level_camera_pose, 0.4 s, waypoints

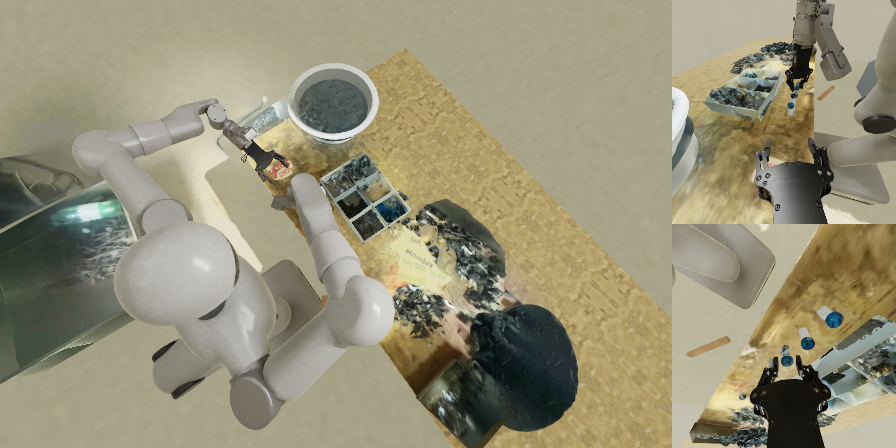R -41 998 297, 13 99 -3, 27 0 96, 32. L -199 976 483, 72 40 -56, -61 0 -79, 70. Camera 1046, 0 96 29, 100 0 0
R490749324513599497527500596032 L450744371572540444439500421070

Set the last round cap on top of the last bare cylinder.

R492744321508600499534498594032 L450744371572540444439500421071
